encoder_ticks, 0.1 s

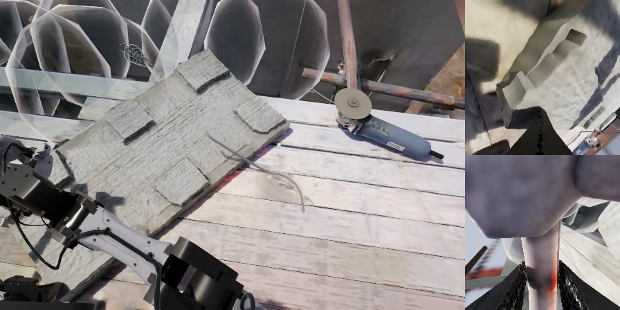R joints 70 145 124 11 -10 88, 214 533 200, 17 97 -17, -2 -17 -98, 33. L joints 97 96 59 -66 29 4, 53 394 67, 51 -15 -85, 86 14 49, 0. Camera 53 20 796, 44 6 -90, 15 -99 0
2850,3698,3463,2172,1935,3047,33,3154,3138,2716,1297,2380,2097,0

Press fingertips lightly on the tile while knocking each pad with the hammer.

2826,3706,3449,2175,1929,3047,0,3155,3136,2719,1297,2380,2098,0
